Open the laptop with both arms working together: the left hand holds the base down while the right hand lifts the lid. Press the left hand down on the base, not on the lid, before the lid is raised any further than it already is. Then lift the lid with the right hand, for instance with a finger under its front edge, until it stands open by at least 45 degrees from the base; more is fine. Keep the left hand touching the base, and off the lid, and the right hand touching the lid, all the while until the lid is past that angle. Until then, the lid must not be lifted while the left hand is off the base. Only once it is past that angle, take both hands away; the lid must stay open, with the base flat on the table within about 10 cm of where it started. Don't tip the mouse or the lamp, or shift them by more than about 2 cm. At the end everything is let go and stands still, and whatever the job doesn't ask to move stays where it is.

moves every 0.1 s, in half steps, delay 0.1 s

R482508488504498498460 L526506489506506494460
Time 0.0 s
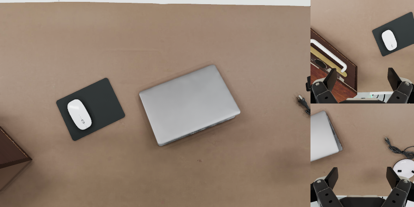C584 R604642275500600496600500503088e606584158 L396643267504600493600496502088e401585154

R465516477510498496460 L554510481512512490460
R449524465514498494460 L579516470518518484460
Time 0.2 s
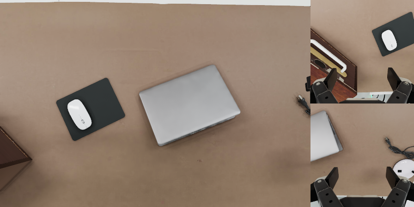C584 R603643275501600496600500504078e606584158 L397644268505600493600495501080e402585153

R443528451518498492460 L593516456521522479460
R445528441520500490460 L597514446523522479460
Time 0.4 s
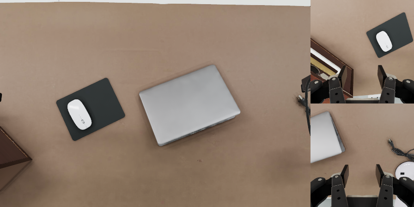C584 R598645274501600499600499505050e605583156 L402646268508600496600491496052e402584151

R467520447518500490460 L571508448520516484460
R469520445518500490466 L571510448522516483468
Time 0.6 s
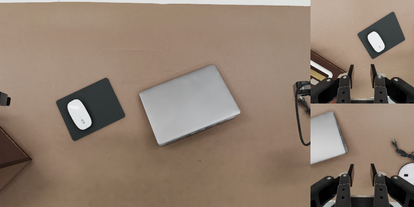C584 R592647271503600503600497506017e605582150 L411647265514599501599486489018e403583144

R469524447520500490483 L577514450522518481483
R461528447522500489493 L589520452523522479494
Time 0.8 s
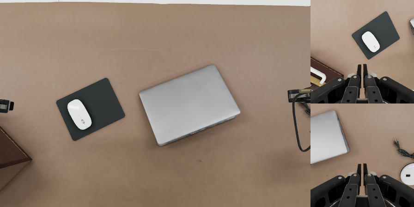C584 R590648269504600506600496507003e604581146 L414648263517599504598484486003e403583140

R471522455518500492500 L571516458520518484500
R469524453518500492500 L573516456520518482500
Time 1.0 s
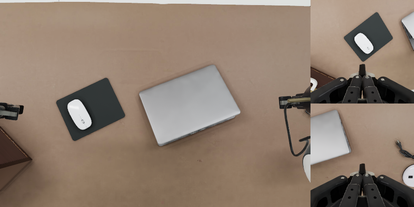C584 R586651266505599509600494507000e604581142 L420650261521597507596481481000e403583136

R469524455520500492500 L577516456521518479500
R463528453522500489500 L587520454523520477500
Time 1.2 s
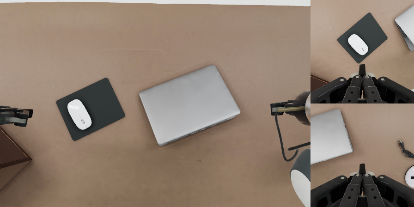C584 R583653263506599512599493508000e604581138 L425651259525596510594478476000e403583132

R473522459518502492500 L567514458520516484500
R471524457518502492500 L569516456520516484500
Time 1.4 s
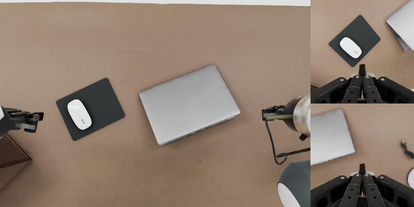C584 R579655261508598516599491508000e603581134 L431653257531594513592474470000e403583128

R469524457520500492500 L575516456522518481500
R463528457522500489500 L585522456525520479500
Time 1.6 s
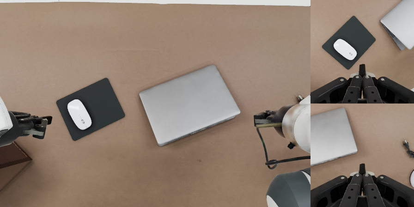C584 R576657259509598519599489508000e603581131 L436655255534593515590472466000e403583125

R473522463520500492500 L567518460522516483500
R473524461520500492500 L567520458522516483500
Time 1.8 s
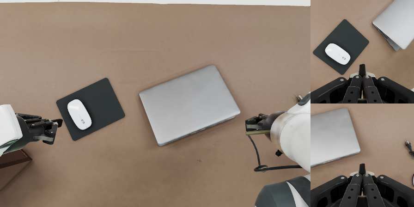C584 R571660256511597523599487509000e603582128 L443658252540590518586470459000e402584122

R473526461522500491500 L571520458521518479500
R467530459524500491500 L581524458523520477500
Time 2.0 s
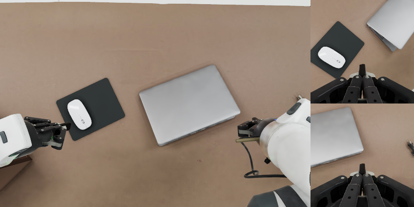C584 R569662254512596526599485509000e602582126 L446659251543588520584469455000e401584120

R475522465520500494500 L563518462520516482500
R475524463520500492500 L563522462520516484500
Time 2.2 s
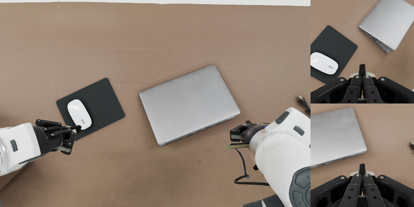C584 R565665252513595529598483509000e602582124 L452662249548585521580467450000e400585119

R475526465522500491500 L565524462522516481500
R467532465524500491500 L575528462523518477500
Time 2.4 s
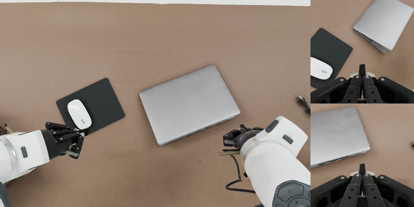C584 R561668249515593533598481509000e601583121 L458665247553582523576466444000e399585119

R477524469520500494500 L557522467520514482500
R477526469520500494500 L555526467520516482500
